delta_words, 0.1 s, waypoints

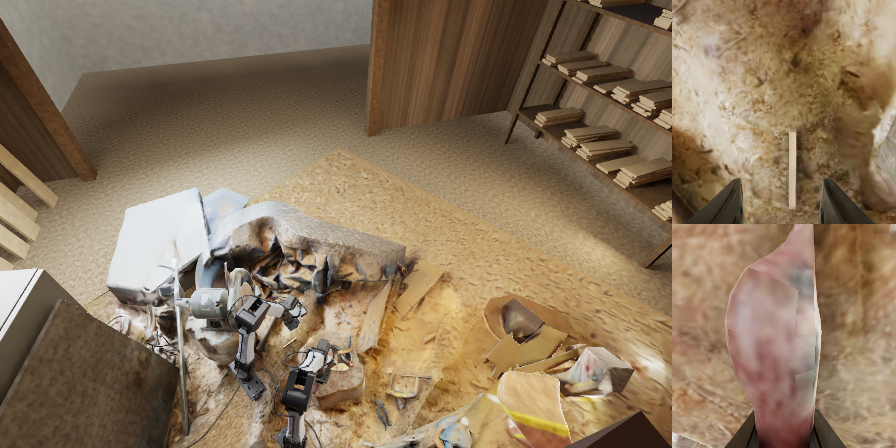R -80 1641 576, -2 100 -6, 94 -1 -35, 20. L -225 1687 886, 19 96 21, 64 4 -76, 37. Camera 1662, 0 72 70, 100 0 0

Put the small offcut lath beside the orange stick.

R up 76 near 16 tipaway 3 tipright 1 close 5 L left 6 up 82 near 11 tipnear 3 tipleft 1 open 1
